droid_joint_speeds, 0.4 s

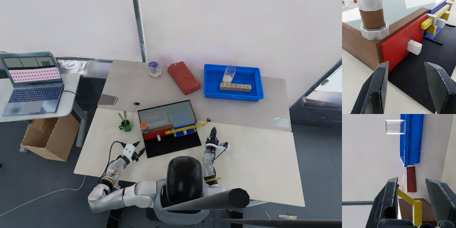R joints -8 -8 14 -6 92 -28 -12, 363 -170 81, 98 -19 -8, -8 -2 -100, 29. L joints 26 75 -11 -12 -59 -25 -21, 248 203 90, 80 -55 -26, -57 -82 -1, 39. Camera -101 41 1093, 48 2 -88, 7 -100 1

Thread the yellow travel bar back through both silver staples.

done
